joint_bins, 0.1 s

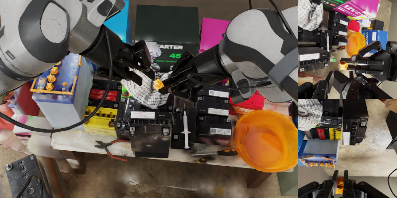R joints 0 -17 20 -135 63 120 76, 432 -24 366, 1 74 -67, -100 1 0, 14. L joints 10 -18 -28 -124 -50 111 -2, 430 25 417, -3 -63 -78, 2 -78 63, 33. Camera 11 10 1049, 49 1 -87, 0 -100 -1

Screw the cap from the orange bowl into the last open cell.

128 128 128 128 128 128 128 0 128 128 128 128 128 128 128 98
